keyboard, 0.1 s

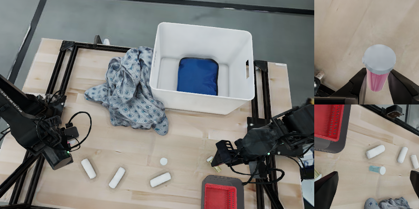R 208 655 63, -55 77 -33, -80 -60 -5, 77. L -337 815 152, 1 100 8, 38 7 -92, 22. Camera 873, 1 93 36, 100 -2 0

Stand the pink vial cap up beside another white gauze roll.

L> d5 r1 s2 e2 l4 x11
